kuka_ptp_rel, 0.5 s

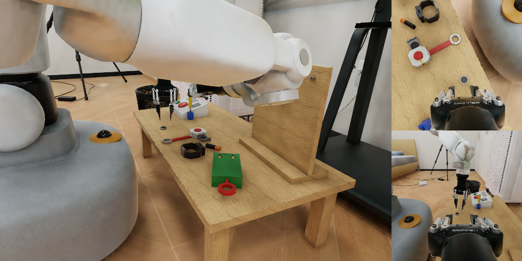R joints -34 34 -15 80 43 8 -74, 425 -144 410, -3 94 -34, 100 3 -1, 41. L joints -16 -47 81 -92 -18 19 53, 418 133 258, -8 -24 -97, -93 37 -1, 37. Camera 162 -740 559, 37 85 -36, 92 -40 0

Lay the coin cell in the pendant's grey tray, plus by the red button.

R: GRIP(40.2)
L: PTP_REL {A1 2.21, A2 -1.70, A3 0.24, A4 1.10, A5 0.29, A6 0.41, A7 -1.93}
L: GRIP(36.3)
